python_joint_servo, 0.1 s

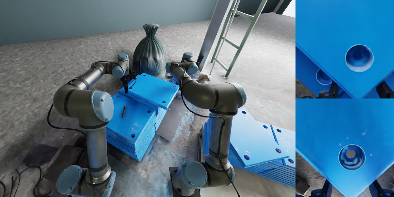R joints -87 -125 -68 -80 93 -101, 712 -390 478, -6 7 -100, 97 24 -4, 59. L joints -98 -120 -73 -80 93 68, 656 93 502, -5 3 -100, -97 -25 4, 59. Camera -126 -62 1236, 68 -3 -73, -4 -100 1
right.servo_j([-1.524, -2.181, -1.195, -1.401, 1.619, -1.770])
right.gripper.move(0.059)
left.servo_j([-1.707, -2.088, -1.282, -1.396, 1.621, 1.179])
left.gripper.move(0.059)

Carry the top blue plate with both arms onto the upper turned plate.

right.servo_j([-1.538, -2.161, -1.218, -1.391, 1.626, -1.788])
right.gripper.move(0.020)
left.servo_j([-1.729, -2.075, -1.292, -1.386, 1.613, 1.162])
left.gripper.move(0.020)
